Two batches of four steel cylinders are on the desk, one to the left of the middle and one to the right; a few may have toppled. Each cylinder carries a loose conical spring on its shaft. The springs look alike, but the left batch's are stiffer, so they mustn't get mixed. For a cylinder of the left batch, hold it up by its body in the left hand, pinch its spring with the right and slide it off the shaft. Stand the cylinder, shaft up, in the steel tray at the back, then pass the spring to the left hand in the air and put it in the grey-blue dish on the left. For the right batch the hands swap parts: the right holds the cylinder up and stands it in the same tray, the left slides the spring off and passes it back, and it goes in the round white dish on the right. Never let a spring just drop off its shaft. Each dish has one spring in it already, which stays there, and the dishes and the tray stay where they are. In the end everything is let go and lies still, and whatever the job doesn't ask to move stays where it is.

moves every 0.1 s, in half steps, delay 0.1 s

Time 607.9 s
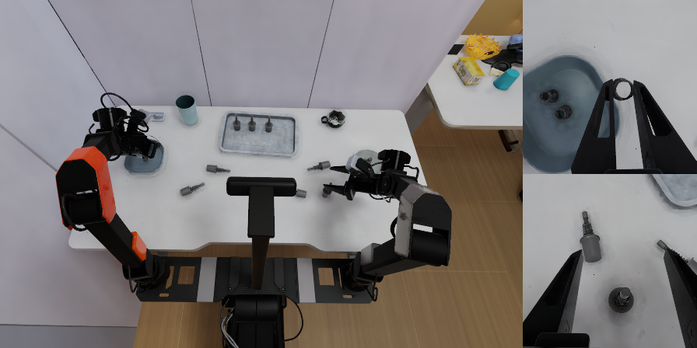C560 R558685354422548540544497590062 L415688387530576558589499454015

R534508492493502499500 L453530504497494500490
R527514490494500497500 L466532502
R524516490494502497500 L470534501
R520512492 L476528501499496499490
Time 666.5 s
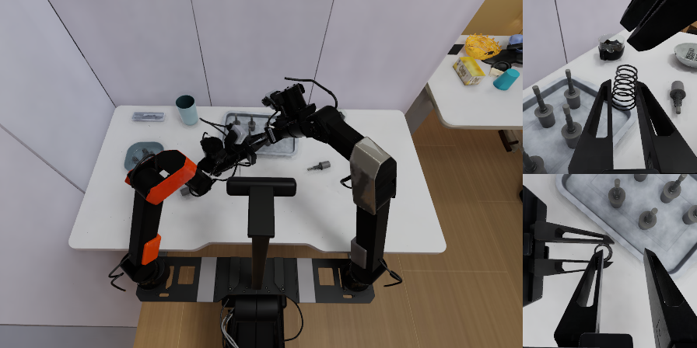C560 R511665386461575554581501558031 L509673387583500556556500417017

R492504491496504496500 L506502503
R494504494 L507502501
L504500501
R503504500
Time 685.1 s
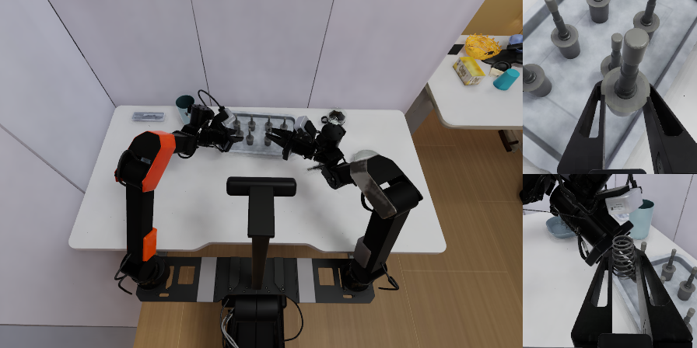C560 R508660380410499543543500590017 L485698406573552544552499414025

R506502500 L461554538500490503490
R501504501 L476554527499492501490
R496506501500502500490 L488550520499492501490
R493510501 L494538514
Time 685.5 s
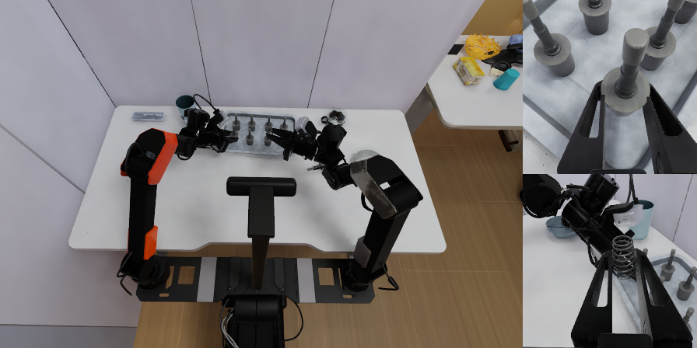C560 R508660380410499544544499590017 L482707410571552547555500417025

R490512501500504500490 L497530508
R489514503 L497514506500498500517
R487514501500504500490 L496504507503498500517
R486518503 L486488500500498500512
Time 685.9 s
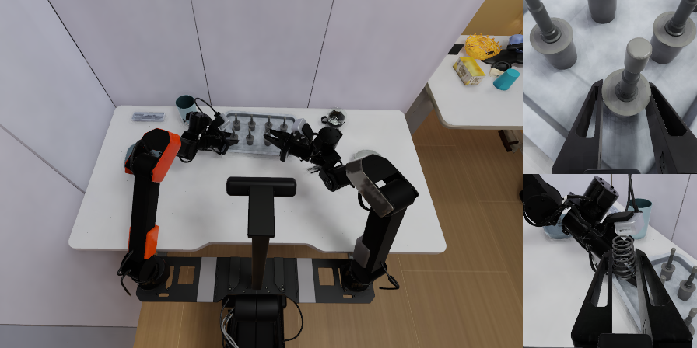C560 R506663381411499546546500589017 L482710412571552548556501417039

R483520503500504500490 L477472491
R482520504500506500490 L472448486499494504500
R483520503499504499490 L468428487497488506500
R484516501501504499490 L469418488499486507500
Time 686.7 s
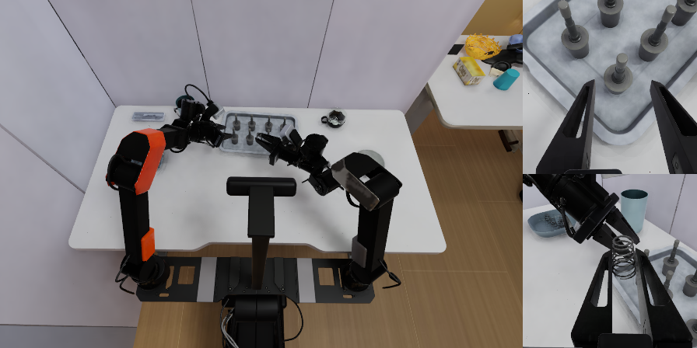C560 R500670382414500552552500586017 L476690406559563550566498425041

R489508506501504499490 L513438479499492504494
R487506507503506500490 L513440468494486508494
R483508505 L522432459493488510500
R487506504 L519442471499494504500
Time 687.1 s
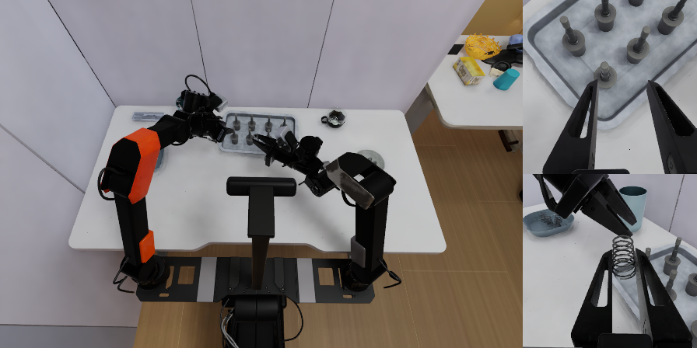C560 R497672383415500553553500585017 L478680400552568551572498430036

R489504508500504500490 L520444469499492504500
R484500510501506501490 L517448461494488508500
R483502508 L527444456493490507500
R486504506 L523454466496494504500
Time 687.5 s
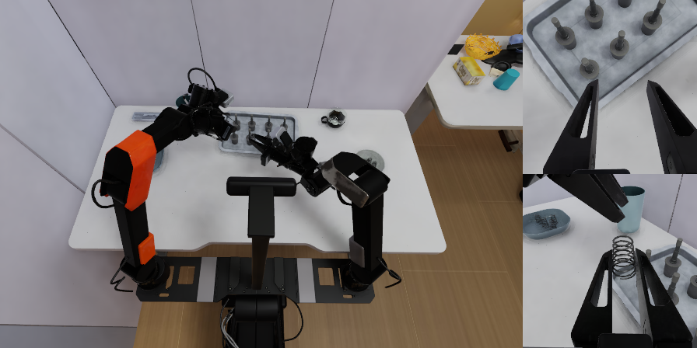C560 R494673385417500556556500583017 L482670394545572552577499436036

R490500507503504500490 L527472473497494506494
R491496508 L529490478497494506494
R491496506 L531494481497496503500
R493496507 L524504485496496504500
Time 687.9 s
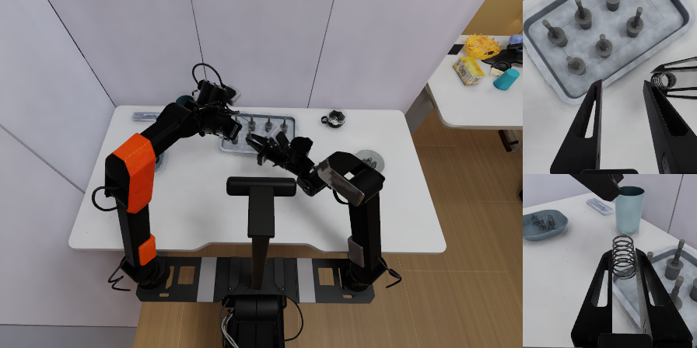C560 R493673386418499557557500582017 L487665389542573553579499439030

R494500506500502500490 L520504489496496504500
R496500504 L516504490496498504500
R494500503 L513504493
R496500504 L511504494499496504500
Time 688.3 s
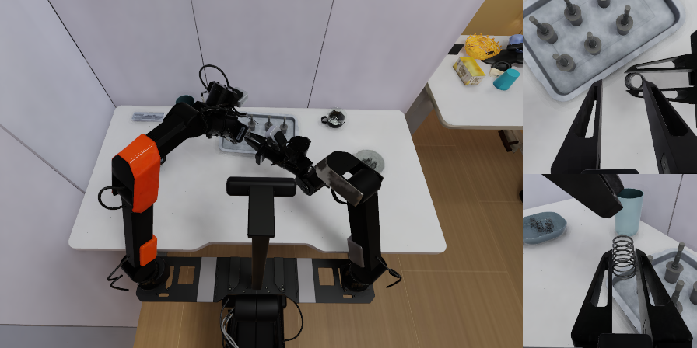C560 R491673387418499557557500582017 L490664387540575552580500440030

R496500504 L511504494499496504500
R497500503499502499490 L513504493
L506504497
L500506500
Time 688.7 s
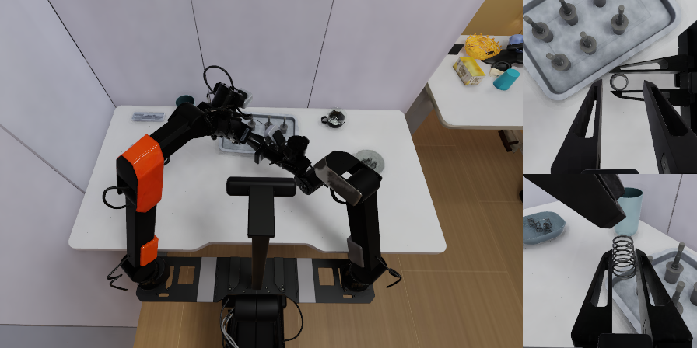C560 R491674387418500558558500582017 L493664385539576553580500440030

L497504503
L497504503
L497504503
L496504501
L497504500
hold
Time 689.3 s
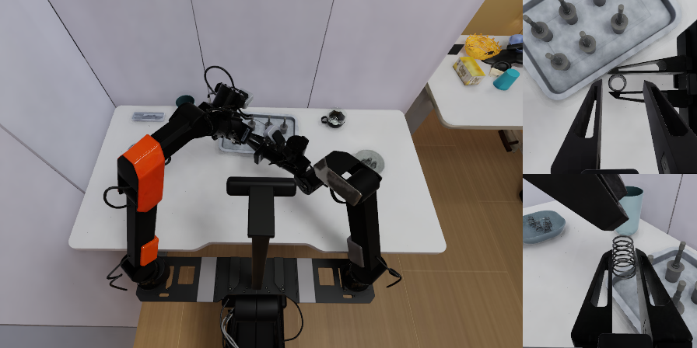C560 R491674387419500558558500581017 L492664385538576553581501441030

hold
L501518507
L503538511
L500542508499498501494
L499534504499498501494
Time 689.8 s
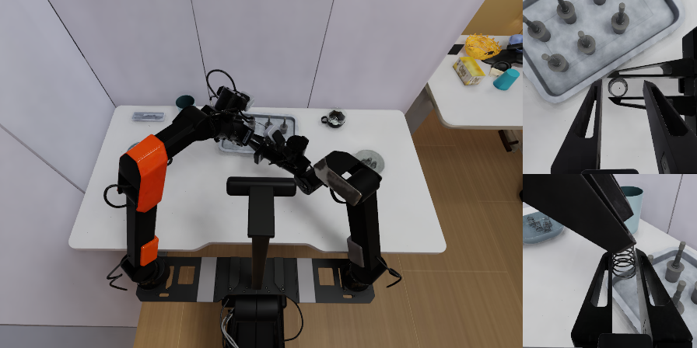C560 R491674387419500558558500581017 L493670386537577552581501441028

L499516504500500500479
L497506503500500500482
L500500500499502499491
L500498500499500499493
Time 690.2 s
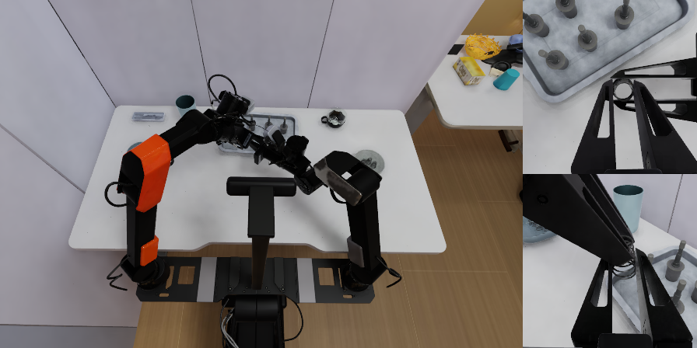C560 R491674387419501558558501581017 L493672387536577552581501442015

L503498500499500499493
L503500500500502500493
R500500500501500501514
R500500500501500501514
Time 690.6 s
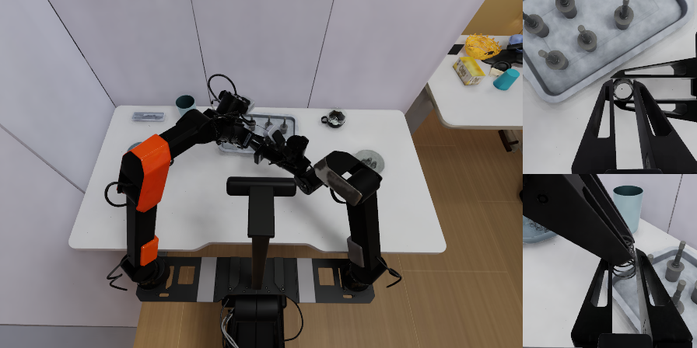C560 R491674387419500558558500581019 L493672387537577552581501442015

R500500500500500500510
hold
hold
hold
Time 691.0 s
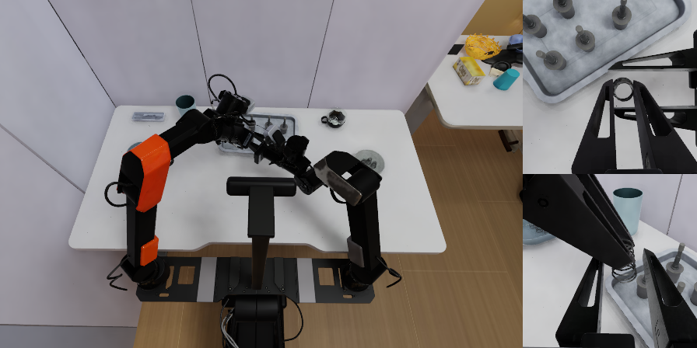C560 R491674387419500558558500581029 L493672387537577552581500441015

hold
R517502489 L496492501
R536502476 L493486501
R547506476497498486500 L486486500
R547508482496494473500 L477488500
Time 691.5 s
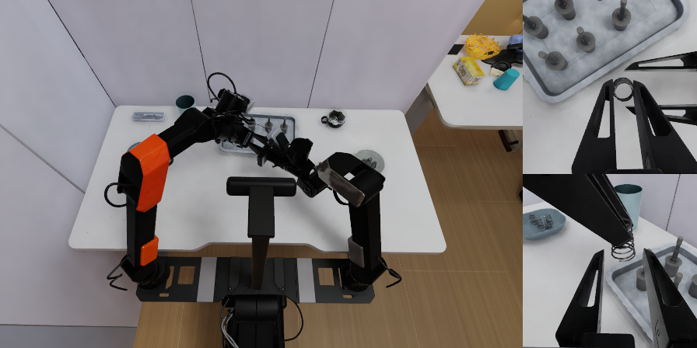C560 R495675384418504557557499582029 L493671387537577552581501441015

R544508488495492466507 L462492498500496500490
R541508493493492465507 L451494495
R538508496493492465508 L438500494500494500490
R540506498493492465505 L431500495500492500490
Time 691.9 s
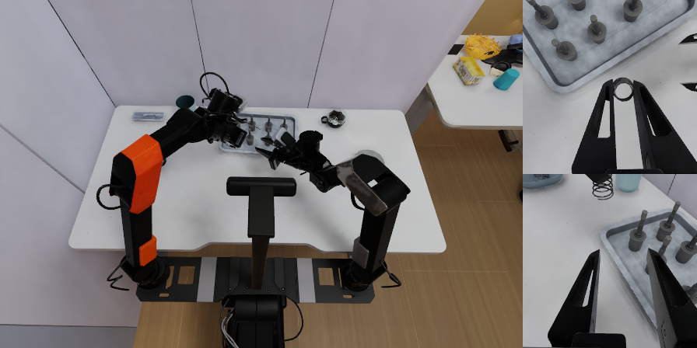C560 R504679382419528551550488586038 L485671386536578552582500443015

R538508499493492465506 L427504494500492500490
R538508499493492465500 L428506492500492500490
R537510500493492465506 L428508492500492500490
R537510500493492465500 L429508494501492499490
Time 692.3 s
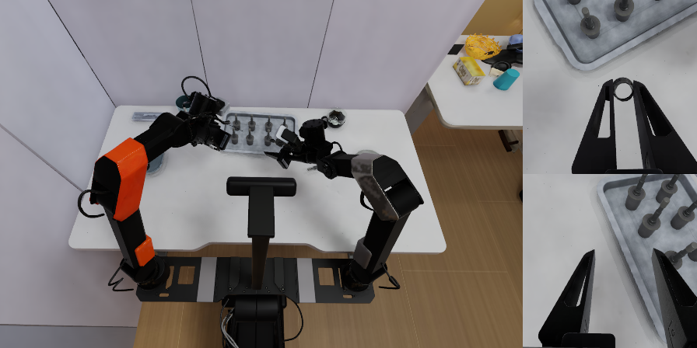C560 R511682381426551544540480590045 L473674385533579552584500446015

R537510503493492465505 L428510492500492500490
R537512503493492465500 L428510492500492500490
R537512503493492465506 L429510494500492500490
R537516503492492463500 L427512494500492500490
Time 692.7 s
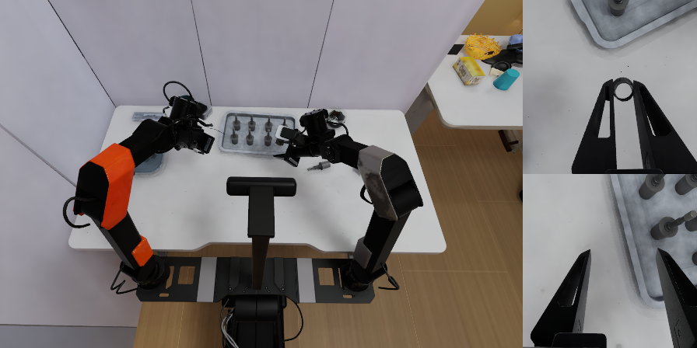C560 R519685380440571537528475593052 L460677384531579553586500450015

R537516503492492463506 L428512492500492500490
R537516503492492463500 L427512494500490500490
R535516502492492463505 L429512494500492500490
R535516505493492465500 L429514494501492501490
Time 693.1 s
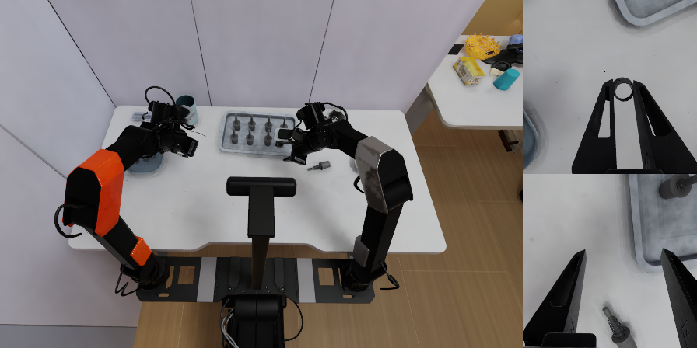C560 R527689380459586530515474595059 L448680383529580553588500453015

R534516503493490465506 L428516492500490500490
R534518500492490463505 L428516492499490501490
R534518500492492463506 L428514492499490501490
R531518500492490463500 L429514494500490500490
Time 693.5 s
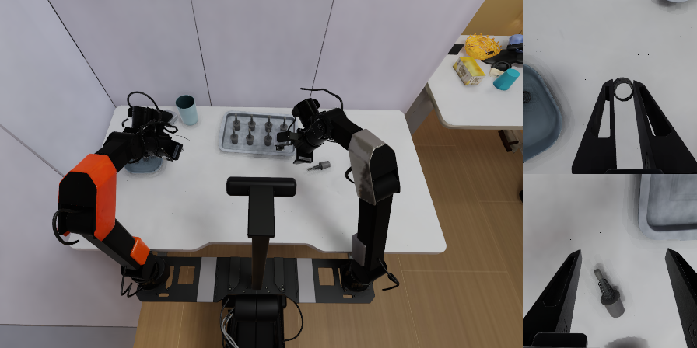C560 R535692381482596524503476597066 L435683381526580554590500456015

R531516500493490465505 L428516492500490500490
R531516500493490465500 L428518492499490501490
R533518499492490463506 L428518492499490501490
R533520499492490463505 L429518494499492501490
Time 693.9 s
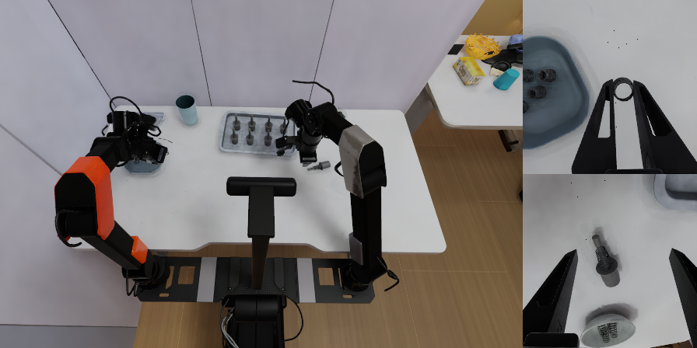C560 R542696381507598519491482598072 L423686380523580555592500460015

R533520499492490463500 L429522494499492501490
R531520498490490465500 L431524492497490500490
R516512499493494479500 L455520494497492500490
R514512500496494482500 L460522497497492500490
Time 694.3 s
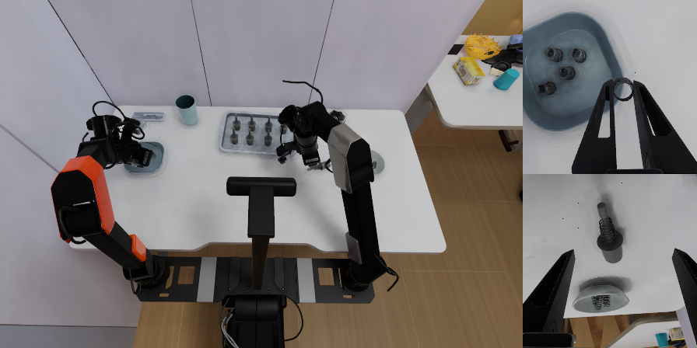C560 R548700380528595514482491598075 L411689379520581555593501465015

R518512502496494479500 L463522497
R520512497495494477500 L459526495497494500490
R510510499496496487500 L472520497
R507512499497496491500 L484520498
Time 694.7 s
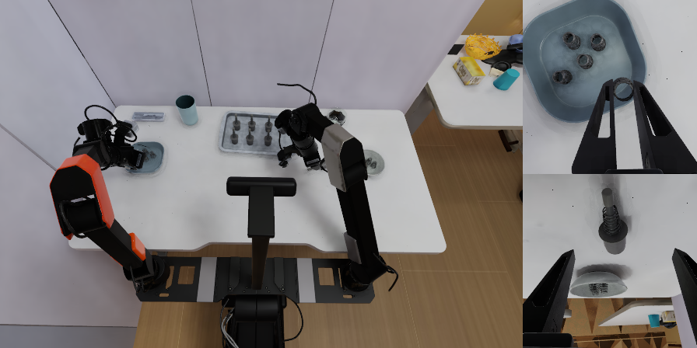C560 R552701381540591513478495597075 L405692378519581556594501467015

R511514500497496491500 L492522500
R511516497497496491500 L492522500
R510514499499498493500 L492520500
R508514500499498493500 L492520500
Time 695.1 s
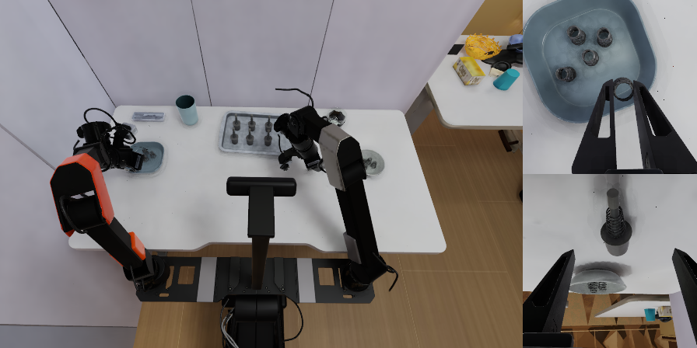C560 R554704380545589513476497597075 L404695379519581556594501467015

R510514502499498493500 L493520499499498499490
R510514502499498493500 L493520499
R507510501 L496514499
R503506500 L496510499
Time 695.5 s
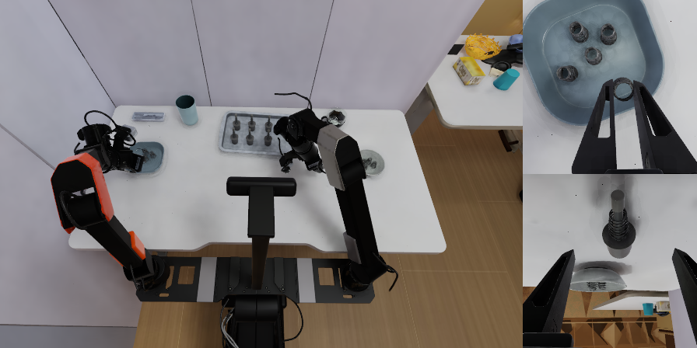C560 R555705381548587514475499597075 L403697379518581556595501467015

L499506499
L499504499
hold
hold
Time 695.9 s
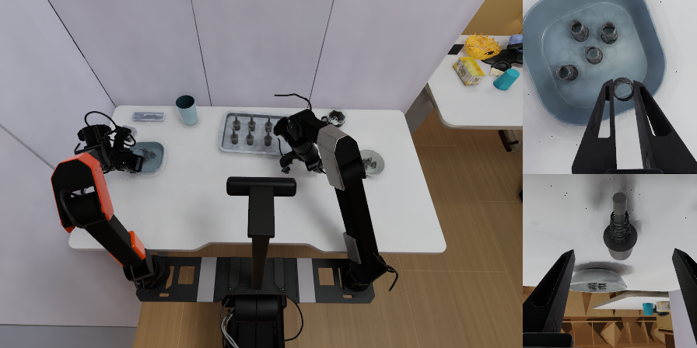C560 R555706381548587513475499597075 L403698379518581556595501468015

R518516504500494500482 L504510513
R534528509500488500482 L508516526
R542532506499494499475 L511538526
R538528505500500500484 L513556519
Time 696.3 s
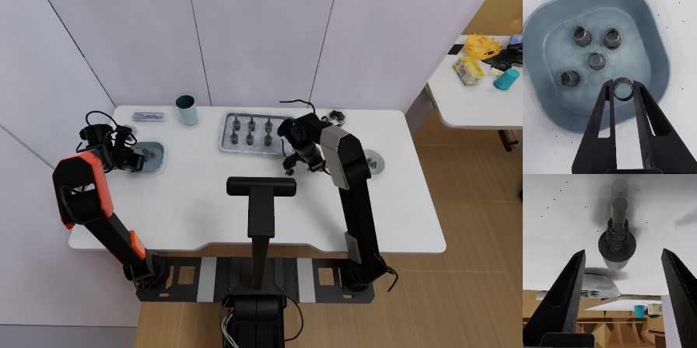C560 R560710382547587516469499595051 L403700383518580557595502468015

R528522503500500500488 L511556506
R521514502500500500495 L508546500
R510506502500500500474 L506524500497500500514
R503502500500500500476 L504510499497500500507
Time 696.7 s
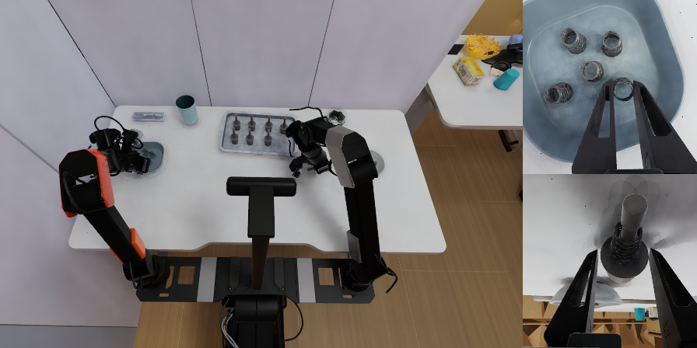C560 R564714383548587516469500595028 L404708384518581556595501468017

R500500500500500500487 L504502499
R500500500500500500490 L504500501
R500500500500500500490 L504500501
R500500500500500500490 L504500501
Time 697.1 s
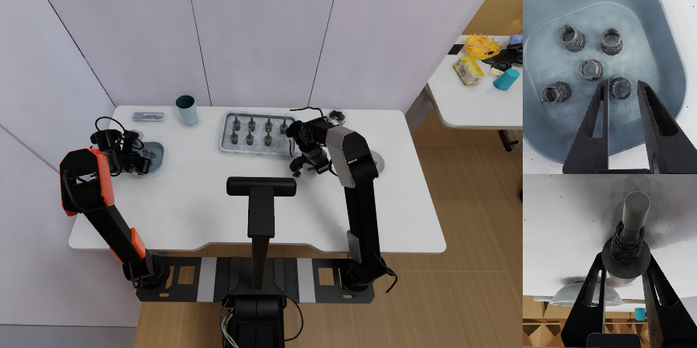C560 R564714383548586516469499595025 L404708384518581556595501468021

hold
R500490500 L501490499
R500480500 L500480497
R486464500500506514490 L510462496504504499500
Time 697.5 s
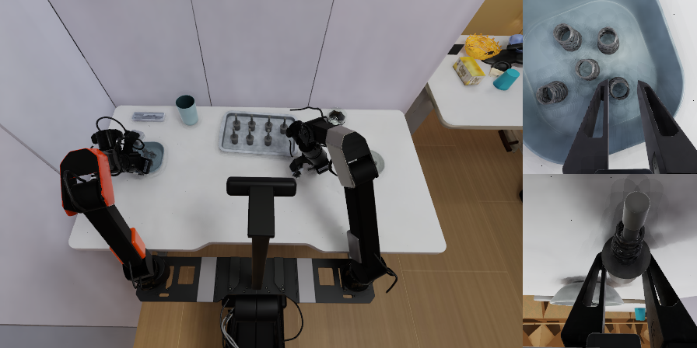C560 R565713383548586515469501595025 L405708383519582554595499468021

R470454501503510528490 L520448497510506496500
R459452504507512535490 L542442498516512490500
R453458504507514535490 L559444495520518486500
R469474502504510521490 L545462495514512492500
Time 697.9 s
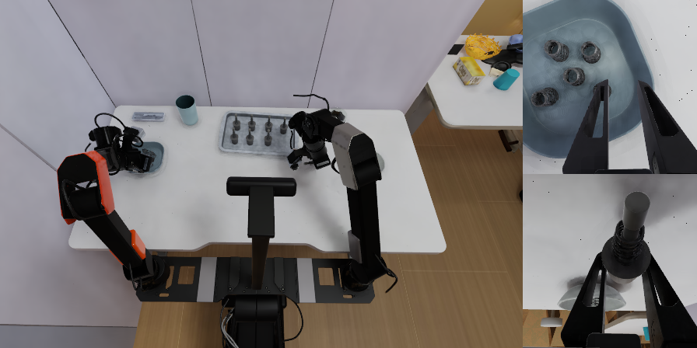C560 R557706382529595513477493597025 L412700382528576558592496461021

R467478504504508521490 L547470493514512492500
R455478500502512531490 L561468494519516487500
R466480502503508523490 L548476495513514490500
R466478502505508523490 L550474493513514490500
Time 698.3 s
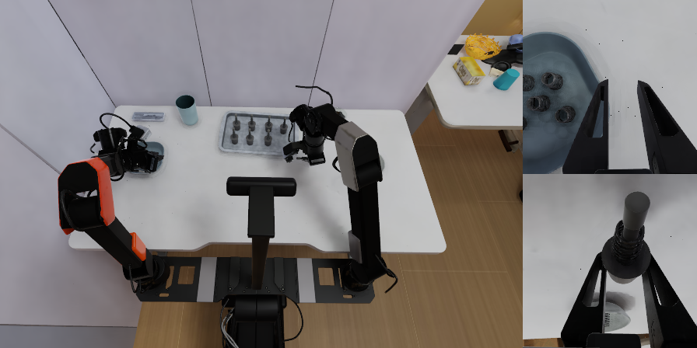C560 R550703383514598513485489598025 L421695381538569562588493453021

R452478499502512531490 L562472495516516487500
R463480502504508524490 L550478493513512490500
R462480504505508523490 L552478493514514492505
R449478502505512531490 L562474492519516487505
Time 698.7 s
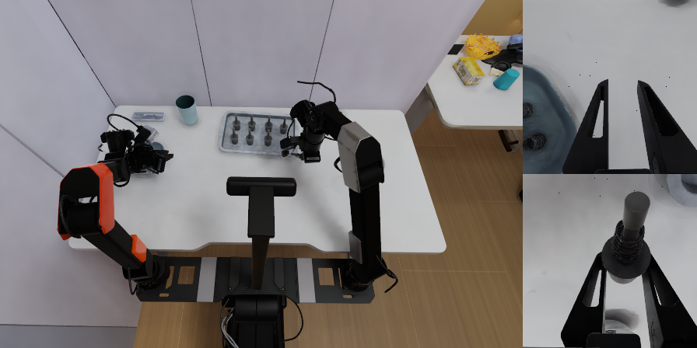C560 R543700383498599514495486599025 L430691381548561564584491446023

R462482501504506524490 L551478492513514490500
R462480501504506524490 L552480491513514490500
R450480501502512531490 L564472494517518486500
R463482502503508523490 L551480492513516490500
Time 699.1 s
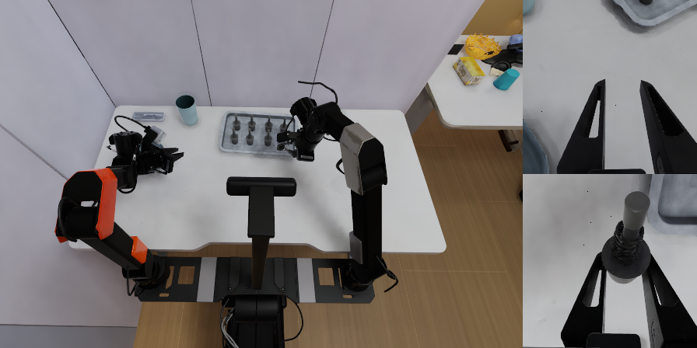C560 R534697383479597516505485599025 L442687380559549564577490437026

R462480501504508524490 L551482492511514492500
R450478501504512533490 L562476492516516487500
R462482498504506524490 L550482491513514490500
R462482498503506523490 L552484491510514490505
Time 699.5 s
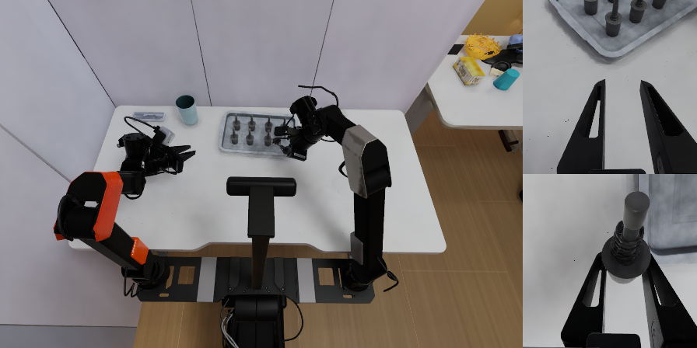C560 R526694383465591519513484598025 L451683379568539562570491429026

R450478501502512531490 L564480491514516486505
R460482500504506524490 L551486492511514492500
R460480497504506524490 L552492491509516492500
R452478499504512533490 L562482492513518487500
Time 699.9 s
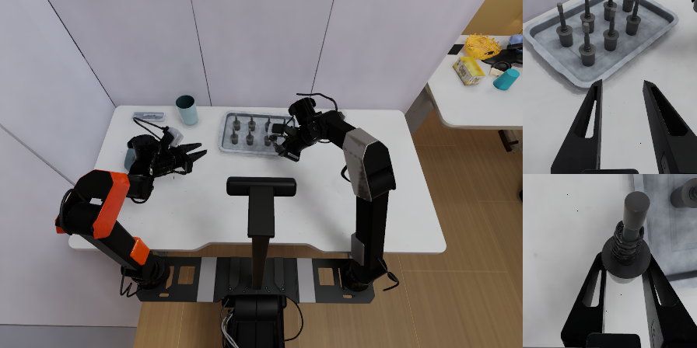C560 R519692384451584523523487596025 L461678378575529559564492423030

R462480498505506523490 L550488493510514490500
R462480495504506524490 L552494493510514490500
R449476499504510533490 L564486496513516487500
R459480498504506524490 L551494495509514492500
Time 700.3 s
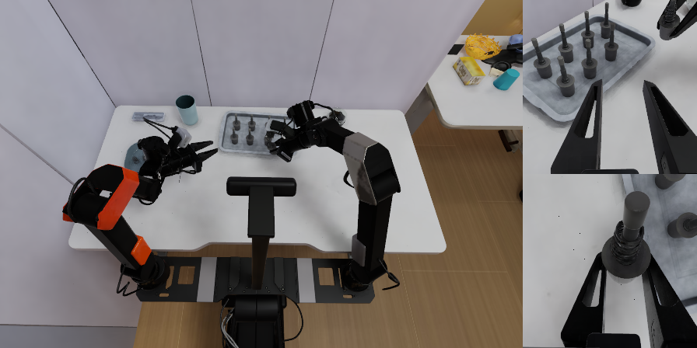C560 R510688384437572529533491594025 L472674377583515554555496416030

R463482497504504521490 L550500499507514493505
R460480500503508525490 L552494505510514490505
R459478498505506526490 L552496505510514490500
R465480495504504521490 L544504508507510493500
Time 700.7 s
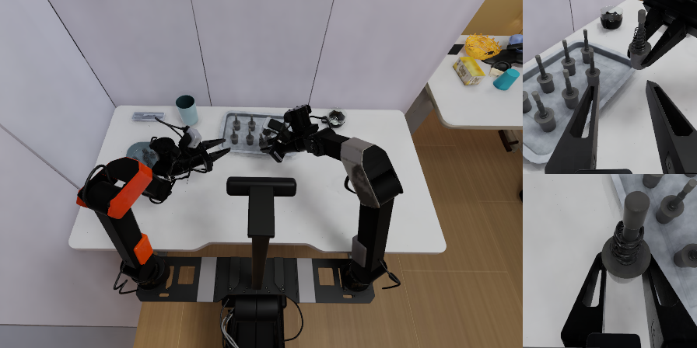C560 R503686384429562533539495592025 L481672378588507547548498412035

R472484497503504517490 L537506509504508496500
R477484497503502511490 L528506509501506496500
R480484497504502510490 L523502509501504496500
R482484498504502510490 L518502507503504497500
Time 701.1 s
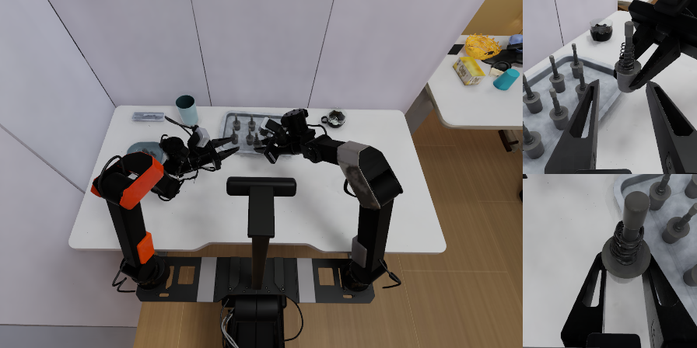C560 R499685383425556536542498591025 L486672379590503544544499410035

R483486500503500509490 L517500506
R484486501503502509490 L517500506503502497500
R484488501503502509490 L517498506503504497500
R486490497501500507490 L516502504
